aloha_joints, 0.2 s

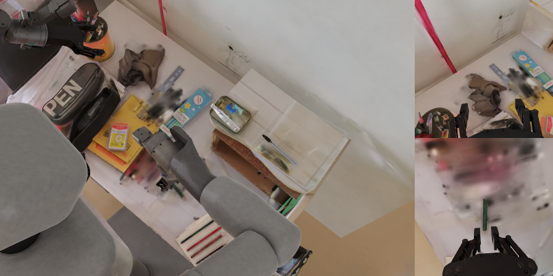R joints 72 6 -112 -90 74 67 -4, 275 40 59, 0 1 -100, 100 -1 0, 17. L joints 30 33 -45 -112 -13 38 -60, 362 431 238, 74 -32 -59, -40 -92 -1, 72. Camera 123 -260 1218, 25 27 -93, 73 -68 0
[0.521, 0.570, -0.793, -1.962, -0.227, 0.670, -1.042, 1.00, 1.254, 0.112, -1.947, -1.571, 1.289, 1.178, -0.061, 0.24]

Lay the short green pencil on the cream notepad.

[0.521, 0.570, -0.793, -1.962, -0.227, 0.670, -1.042, 1.00, 1.253, 0.111, -1.957, -1.570, 1.286, 1.176, -0.060, 0.25]
